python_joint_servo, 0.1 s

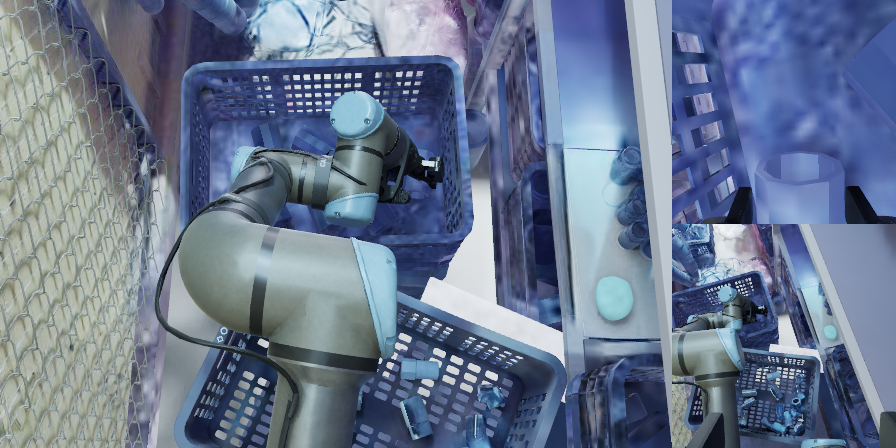R joints -4 -74 -33 -162 64 86, 262 -102 827, 46 -2 -89, -1 -100 2, 88. L joints -84 -172 -64 -32 67 180, 767 22 -224, 5 -37 -93, -7 92 -37, 58. Camera 278 42 1205, 25 7 -97, 26 -97 0
right.servo_j([-0.070, -1.283, -0.585, -2.823, 1.113, 1.496])
right.gripper.move(0.088)
left.servo_j([-1.468, -2.993, -1.122, -0.559, 1.171, 3.147])
left.gripper.move(0.058)

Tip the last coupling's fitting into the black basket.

left.servo_j([-1.468, -2.991, -1.124, -0.560, 1.171, 3.148])
left.gripper.move(0.064)
